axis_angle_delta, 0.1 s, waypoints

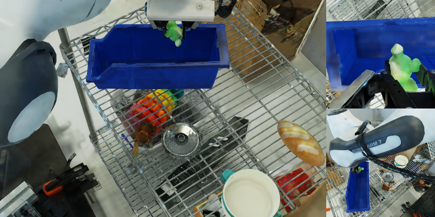R 681 318 176, -1 1 -100, -88 48 1, 41. Camera 341 -244 931, 24 44 -86, 88 -48 0

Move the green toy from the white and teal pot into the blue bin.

position: 0.6 0.4 -7.1; rotation: -0.82 -0.52 0.25 0.5; gripper: 0.1
